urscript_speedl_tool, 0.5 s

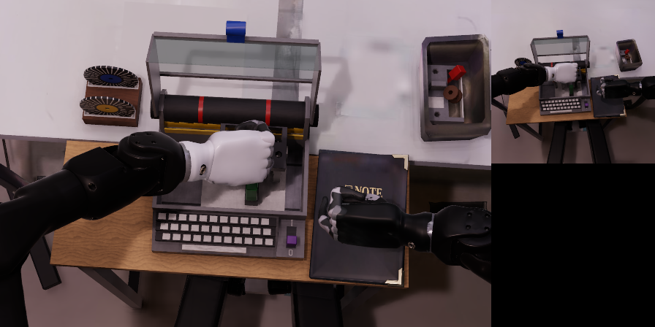R 134 1107 277, -31 77 56, -92 -10 -37, 22, tips -28 93 160, -33 138 175, -34 100 113, -51 109 108, -69 116 101. L 2 1119 354, 2 82 57, 99 7 -13, 9, tips -11 115 150, -9 156 145, 8 124 97, 22 122 94, 44 125 93. Camera 1267, 0 96 28, 100 0 0

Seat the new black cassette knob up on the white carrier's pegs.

speedl(in_tool([0.000, 0.000, 0.000, 0.00, 0.00, 0.00]), a=5) # right
rq_move(143) # right
set_thumb([0.000, 0.000, 0.000]) # right
set_index([0.000, 0.000, 0.000]) # right
set_middle([0.000, 0.000, 0.000]) # right
set_ring([0.000, 0.000, 0.000]) # right
set_little([0.000, 0.000, 0.000]) # right
speedl(in_tool([-0.010, 0.002, 0.014, 0.00, 0.00, 0.00]), a=5) # left
rq_move(255) # left
set_thumb([0.000, 0.000, 0.000]) # left
set_index([0.000, 0.000, 0.000]) # left
set_middle([0.000, 0.000, 0.000]) # left
set_ring([0.000, 0.000, 0.000]) # left
set_little([0.000, 0.000, 0.000]) # left
